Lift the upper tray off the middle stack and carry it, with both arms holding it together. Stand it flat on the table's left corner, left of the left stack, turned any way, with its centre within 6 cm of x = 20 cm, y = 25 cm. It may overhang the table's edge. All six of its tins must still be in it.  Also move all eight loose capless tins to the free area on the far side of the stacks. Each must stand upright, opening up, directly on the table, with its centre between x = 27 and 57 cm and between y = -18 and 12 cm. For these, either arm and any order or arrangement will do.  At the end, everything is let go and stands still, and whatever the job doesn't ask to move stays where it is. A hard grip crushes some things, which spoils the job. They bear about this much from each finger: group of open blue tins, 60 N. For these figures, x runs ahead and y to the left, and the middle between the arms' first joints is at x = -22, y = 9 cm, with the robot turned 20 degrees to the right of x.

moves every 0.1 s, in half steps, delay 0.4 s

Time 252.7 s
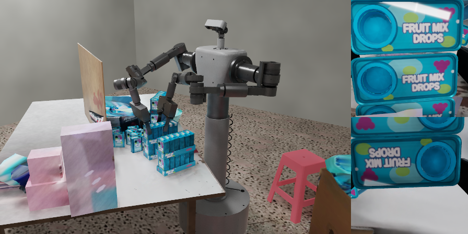C520 R456680700523597513549500413094e443618765 L478680713475597494453493588094e528591647

R500516500 L500516500
R500514500 L500514500e502522499
R500512500 L500514500e502524499
R500510500 L500514500
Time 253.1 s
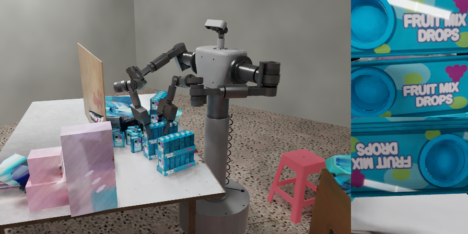C520 R456684700523596513549500413094e443619765 L478685713475597494453493588094e528594647

R500510500 L500510500
R500510500 L499508498
R500508500 L499508498
R500506500 L500508500
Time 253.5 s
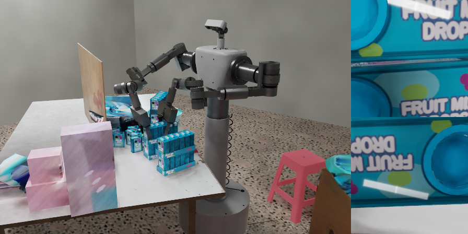C520 R456686700523597513549500413094e444621765 L478688713475597495453493588094e528597647

R500506500 L500508500
R500506500 L500506500e502518499
R500506500 L500506500e502518499
R500506500 L500506500
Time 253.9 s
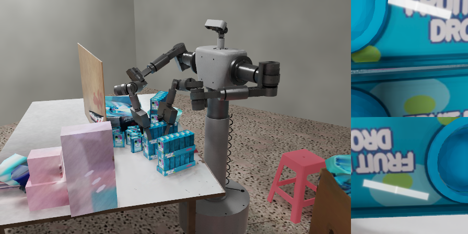C520 R456688700523596513549500413094e444622765 L478690713475597494453493588094e528599647

R500506500 L500504500
R500504500 L500504500
R502504499 L499504498
R502504499 L499504498
